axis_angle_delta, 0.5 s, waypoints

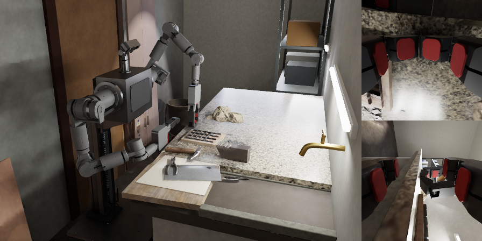R 233 195 10, 7 100 0, 0 0 100, 106. L 313 284 -12, 1 -15 -99, -4 99 -15, 0. Camera 936 -1679 798, -32 88 -34, 94 34 0

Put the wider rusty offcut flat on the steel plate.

right position: 0.0 0.0 0.0
left position: -0.9 0.0 0.0; rotation: 0.29 -0.32 0.90 0.2
